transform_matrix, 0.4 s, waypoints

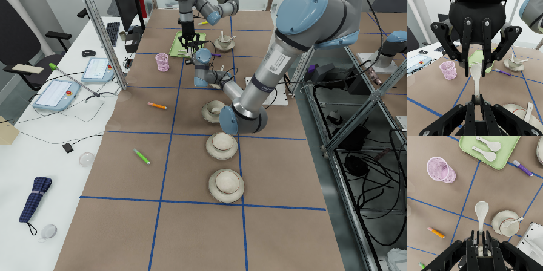R 514 -100 241, -7 18 -98, -94 -33 1, 34. L 493 -60 185, 24 -73 -64, -95 -33 1, 16. Camera 385 1103 1016, 2 -57 -82, -100 -4 0
right matrix: 0.321 -0.944 -0.072 0.514 -0.926 -0.329 0.184 -0.100 -0.198 0.008 -0.980 0.241; gripper: 0.034
left matrix: 0.218 -0.946 0.242 0.493 -0.603 -0.325 -0.729 -0.060 0.768 0.013 -0.641 0.185; gripper: 0.016

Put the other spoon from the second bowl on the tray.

right matrix: 0.313 -0.946 -0.079 0.504 -0.938 -0.321 0.128 -0.096 -0.146 0.035 -0.989 0.191
left matrix: 0.218 -0.945 0.243 0.493 -0.604 -0.326 -0.727 -0.059 0.767 0.012 -0.642 0.185; gripper: 0.000
